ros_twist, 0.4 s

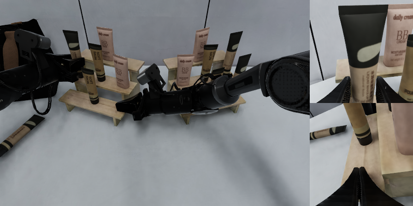R 435 68 54, 17 94 -29, 91 -26 -31, 0. L 530 191 134, 85 -50 -18, -51 -86 0, 28. Camera 29 -13 439, 74 -2 -68, -1 -100 1

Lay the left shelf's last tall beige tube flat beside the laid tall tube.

right_twist: {linear: {x: -0.001, y: 0.001, z: 0.000}, angular: {x: 0.00, y: 0.00, z: 0.00}}
right_gripper: {position: 0.000}
left_twist: {linear: {x: -0.070, y: 0.034, z: 0.015}, angular: {x: 0.40, y: 0.36, z: 0.24}}
left_gripper: {position: 0.000}
